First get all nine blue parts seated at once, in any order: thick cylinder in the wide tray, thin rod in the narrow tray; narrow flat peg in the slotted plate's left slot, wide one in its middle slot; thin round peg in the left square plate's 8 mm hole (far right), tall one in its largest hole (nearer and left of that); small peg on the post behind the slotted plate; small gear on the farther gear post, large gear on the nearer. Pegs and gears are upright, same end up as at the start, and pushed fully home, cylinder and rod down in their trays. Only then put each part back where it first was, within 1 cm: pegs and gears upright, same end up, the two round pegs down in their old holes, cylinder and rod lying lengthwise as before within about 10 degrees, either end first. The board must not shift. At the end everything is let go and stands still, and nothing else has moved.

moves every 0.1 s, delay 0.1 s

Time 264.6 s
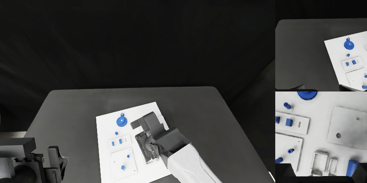C551 R511641276481594528586502551033 L435606265497565576600501503074

R470488477507487505500
R469490478508487505500
R470490478508487504500
R472493477507488504500
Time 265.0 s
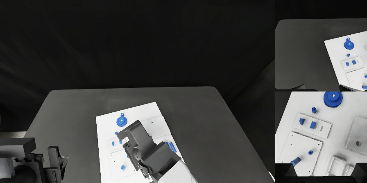C551 R499641270473591531578502562036 L435606265497565576600501503074

R477495481506491503500
R482496483505493502500
R486496486504494502500
R493495490504496501500
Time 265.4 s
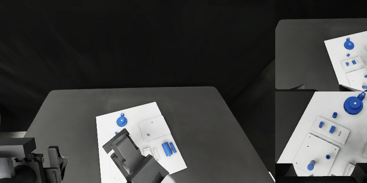C551 R490642266467589532572502569036 L435606265497565576600501503074

R497497492503498501500
R498498492
R498499492
R498499492
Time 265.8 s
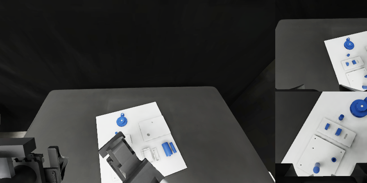C551 R487644265465588533570502571036 L435606265497565576600501503074

R498501492
R499502493
R500504493
R502503494
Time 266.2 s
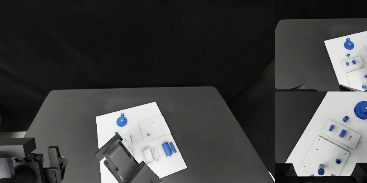C551 R485644263463587533570502572036 L435606265497565576600501503074

R504503495
R505502496
R505502496
R505502496
R505502496
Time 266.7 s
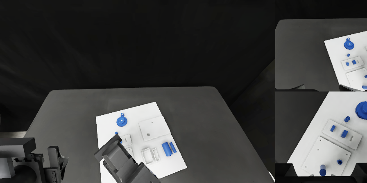C551 R485644263463587533570502572036 L435606265497565576600501503074

R505500497
R503498499
R502496500
R500494501
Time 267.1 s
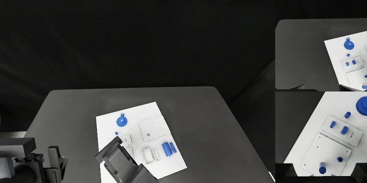C551 R486646262466588533570501571036 L435606265497565576600501503074

R499494500
R499494500
R499495500
R500497500
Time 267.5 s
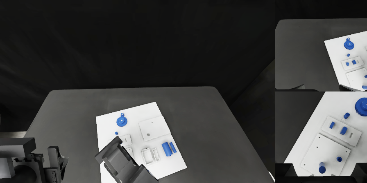C551 R486645262465587534570501571036 L435606265497565576600501503074

hold
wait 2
R494503506501500501500
R490504511
R490505511
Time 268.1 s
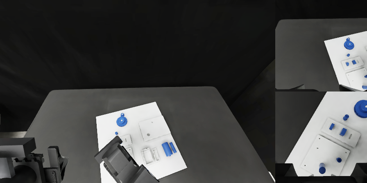C551 R485644263464586535570501571036 L435606265497565576600501503074

R491511509
R492515509
R493519508
R496519506
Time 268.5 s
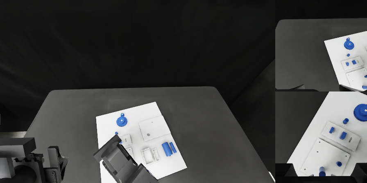C551 R483645265463585536570501571036 L435606265497565576600501503074

R499520503498500498500
R501522500497500497500
R503525498496500496500
R505528496495500495500
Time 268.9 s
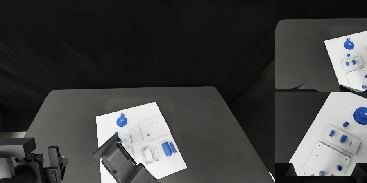C551 R483645265462585537570501571036 L435606265497565576600501503074

R504525497495500495500
R504523497496500495500
R503521498496500496500
R503520498496500496500
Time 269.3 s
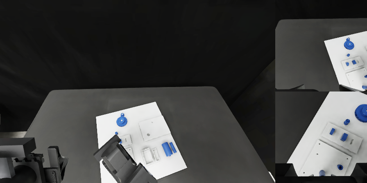C551 R483647265462585537570501571036 L435606265497565576600501503074

R503520498496500496500
R503520498496500496500
R503517498497500497500
R502509499
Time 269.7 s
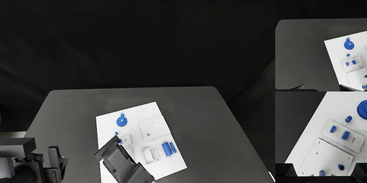C551 R483651264465587534570501571036 L435606265497565576600501503074

R501503500
hold
hold
R500500501500500500464
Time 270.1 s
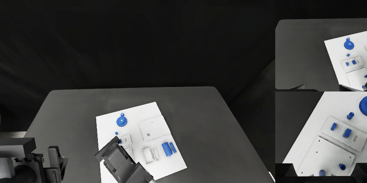C551 R484652264465587534570501571036 L435606265497565576600501503074

R500500501500500500464
R499500501500500500479
R499500500500500500488
R499500500500500500488
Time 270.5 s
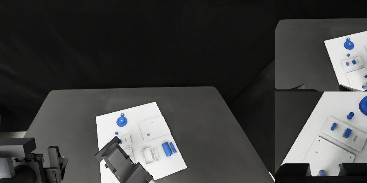C551 R484652264465587534570501571013 L435606265497565576600501503074

R500500501500500500488
R499493502501500501490
R498487502502500502490
R497481502504500504490
R497476503505500505490
R497473503505500505490
R497470503506500506490
R497470503506500506490
R497471503505500505490
R497473503505500505490
R497474503505500505490
R497474503505500505490
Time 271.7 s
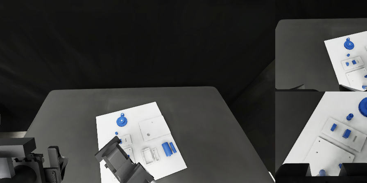C551 R484651264465587534570501571013 L435606265497565576600501503074

R497474503505500505490
R497477503505500504490
R498485502503500503490
R499496502
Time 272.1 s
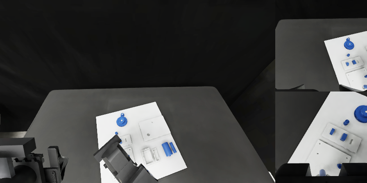C551 R483644265461584538570501571013 L435606265497565576600501503074

R500502501
R500502500
R499502500
R500502500
R500502501
R500502501
R500502500
R499502500
R499502500
R500502501
R500502501
R500502500
R499502500
R499502500
hold
R500502501
R504492505
R507482509
R513477517499503499490
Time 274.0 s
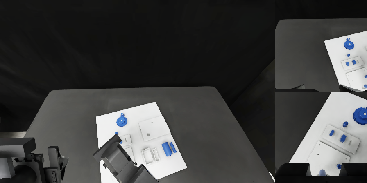C551 R483642265461584538570501571012 L435606265497565576600501503074

R520477525498506498490
R526486531496509497490
R528494532494511496490
R522500524494509496490
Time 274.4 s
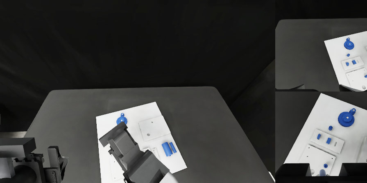C551 R490635275467586539577500564012 L435606265497565576600501503074

R522501524494510497490
R524500525493512497490
R522500523494511497490
R524501526494513497490
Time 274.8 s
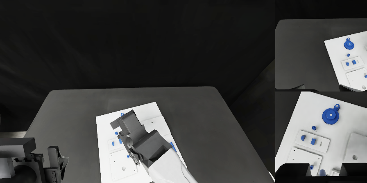C551 R497636284475590536584501555012 L435606265497565576600501503074

R526502527494513496490
R522502524495511497490
R525506526496511497490
R524509524496510497490
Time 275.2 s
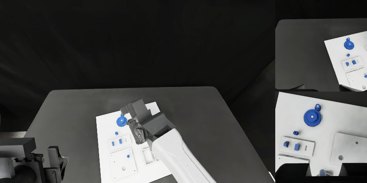C551 R504636292482593533589501545012 L435606265497565576600501503074

R519509518497507498490
R517513514497505498490
R514514510497502499490
R513514509
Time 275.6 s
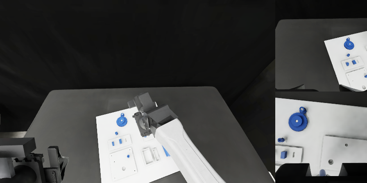C551 R509639299486593533592500539012 L435606265497565576600501503074

R512514508
R508509506
R505508505
R504508504
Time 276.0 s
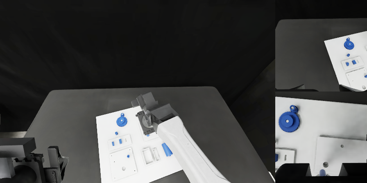C551 R512643301487594532592500538012 L435606265497565576600501503074

R505509504
R506512502
R507515500
R507518499497500499490
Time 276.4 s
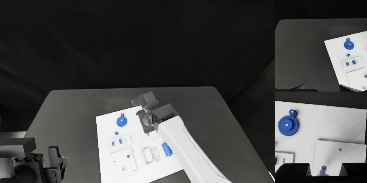C551 R512642304486593535592499538012 L435606265497565576600501503074

R507518496496499499490
R507517493495499499490
R506515492495499499490
R505514493495499499490
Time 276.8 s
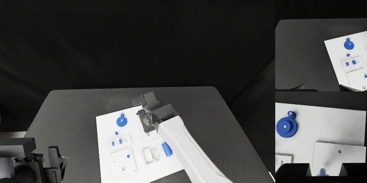C551 R512644304486592536592499538012 L435606265497565576600501503074

R505512493495499499490
R505512493495500499490
R505512493495500499490
R503509494496500500490
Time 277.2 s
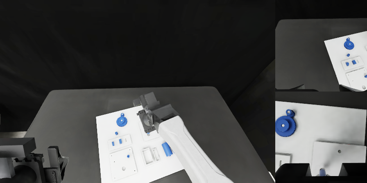C551 R513646304487593534592499538012 L435606265497565576600501503074

R501505496
R500501497
hold
hold
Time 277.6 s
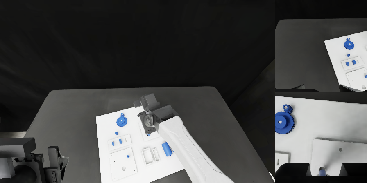C551 R514647303486594532592500538012 L435606265497565576600501503074

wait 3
R500501500
R500503500499500499490
R500504500
R499504502
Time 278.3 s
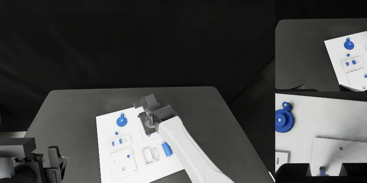C551 R514648302487595530592500538012 L435606265497565576600501503074

R499503503
R499502503
R499502503
R498501504
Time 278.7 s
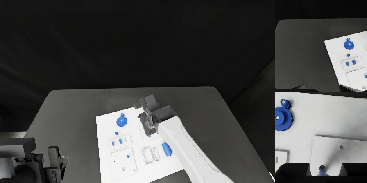C551 R514649301487595529592500538012 L435606265497565576600501503074

R498501504
R499501503
R499501502
hold
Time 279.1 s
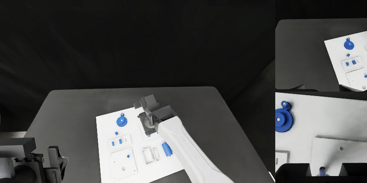C551 R514649302487594530592500538012 L435606265497565576600501503074

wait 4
R498501501
R497503502
R496503504
R496503507
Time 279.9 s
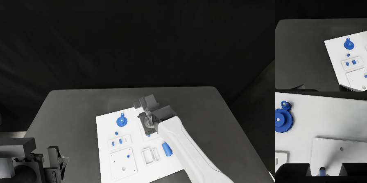C551 R514649302487594530592500538012 L435606265497565576600501503074

R496503508
R496502507
R498498503501499500490
R499497500503499501490
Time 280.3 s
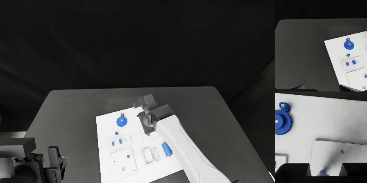C551 R513650304487595529592500538013 L435606265497565576600501503074

R500498498506500502490
R501498496508500503490
R502498495509500504490
R502498494510500504490
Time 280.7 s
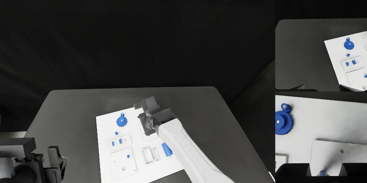C551 R513651303484592537592500539013 L435606265497565576600501503074

R502499494507500503490
R501498495505500502490
R501498495504500501490
R501500495503500501490
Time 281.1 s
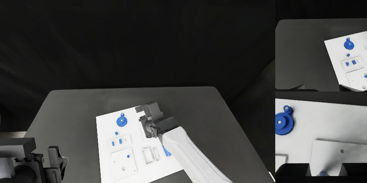C551 R514652303481588543592500539013 L435606265497565576600501503074

R502500495
R502500496
R501500496
R501499496
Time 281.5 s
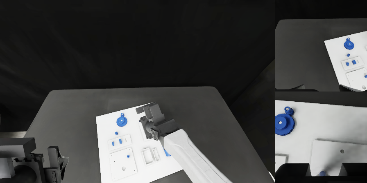C551 R514652303481587545592500539013 L435606265497565576600501503074

R501499496
R501500496
R501500496
R502499496
R500489499502500501490
R499478503505500502490
R499478502504500502521
R499479502504500502521
R498479502504500502519
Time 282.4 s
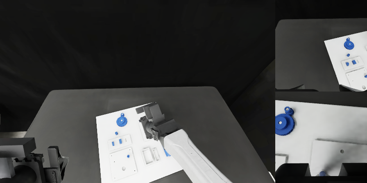C551 R514652303481587545592500539034 L435606265497565576600501503074

R498479502504500502500
R498479502504500502500
R498479502504500502500
R498479502504500502500
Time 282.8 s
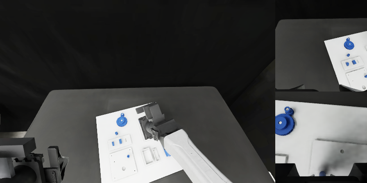C551 R514652303481587546592500539033 L435606265497565576600501503074

R499481502504500502500
R499487502
R500495501
hold
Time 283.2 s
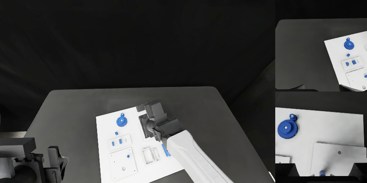C551 R513646303479585549592500539033 L435606265497565576600501503074

R500502500
R500502500
R500502500
R500502500
R500502500
R500502500
R500502500
R500502500
R500502500
R500502500
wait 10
R499495500501500500500
R499489501502500501500
R499480502504500502500
R499471502506500502500
R494465496507499503500
R489460490507498503500
R481462479507496503500
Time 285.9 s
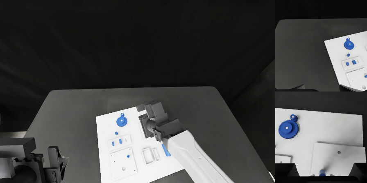C551 R513643303478583551592500539033 L435606265497565576600501503074

R474472468506493503500
R479484469504494502500
R480491470503493502500
R480493469503492502500
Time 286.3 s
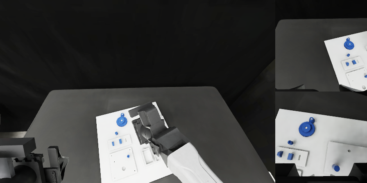C551 R505637294472581552588501547033 L435606265497565576600501503074

R482493470504492502500
R477494467505490503495
R477498466505489503495
R485499475504491502500
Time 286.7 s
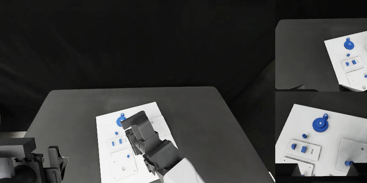C551 R497638284466579551584501555026 L435606265497565576600501503074

R488506478503492501500
R490509482503493501500
R491511481502493501500
R492507483502494501500
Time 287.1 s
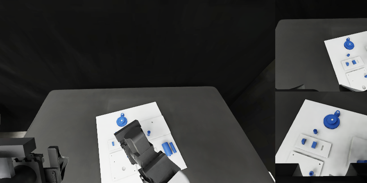C551 R494644279463578550580500560028 L435606265497565576600501503074

R494504487502496501500
R495502490501497502500
R496502491501497502500
R497503492
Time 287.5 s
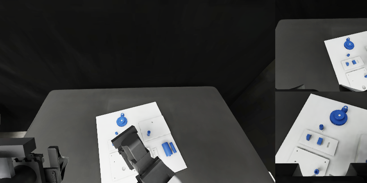C551 R492647277462578549579500562028 L435606265497565576600501503074

R496504491
R496504491
R496505491
R497506491
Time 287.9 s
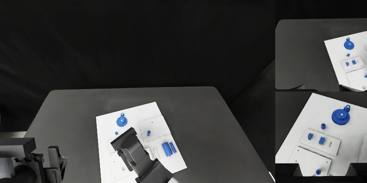C551 R491648276461578549578500563028 L435606265497565576600501503074

R498504492
R499503493
R499501495
R500501495
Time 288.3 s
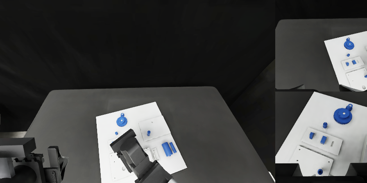C551 R491649275460578549577500563028 L435606265497565576600501503074

R500501495
R500501495
R499499495
R499497497
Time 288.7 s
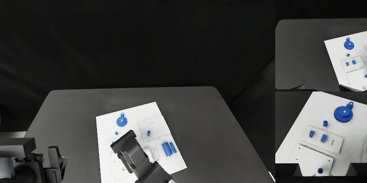C551 R491651274461578548577500563028 L435606265497565576600501503074

R498495499
R499495500
R499495500
R499497500
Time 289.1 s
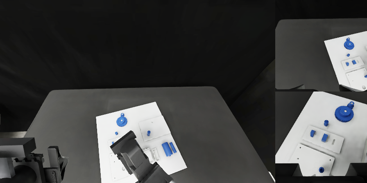C551 R491650274460578549577500563028 L435606265497565576600501503074

hold
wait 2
R494498507501500500500
R488496514502500501500
R486495516503500502500
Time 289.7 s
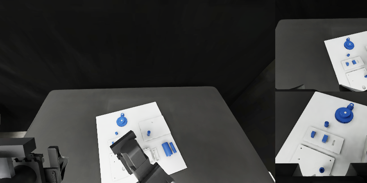C551 R490649274459577549577501564028 L435606265497565576600501503074

R487501517503500502500
R491513512
R494517508
R498519504497500497500
